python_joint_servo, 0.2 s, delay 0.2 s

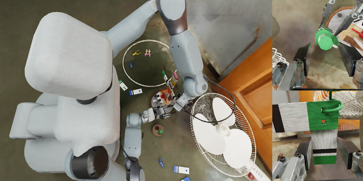R joints 141 -72 115 86 27 22 70, 432 85 273, 96 25 -7, 25 -97 0, 41. L joints -57 -73 112 -100 -36 11 45, 442 79 363, 4 -2 -100, -70 71 -4, 43. Camera 159 -190 1290, 1 38 -93, 100 -3 0
right.servo_j([2.458, -1.253, 2.003, 1.506, 0.465, 0.376, 1.215])
right.gripper.move(0.041)
left.servo_j([-0.996, -1.266, 1.953, -1.751, -0.630, 0.194, 0.789])
left.gripper.move(0.043)

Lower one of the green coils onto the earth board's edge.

right.gripper.move(0.000)
left.servo_j([-0.948, -1.216, 1.883, -1.751, -1.325, 0.755, 0.462])
left.gripper.move(0.044)
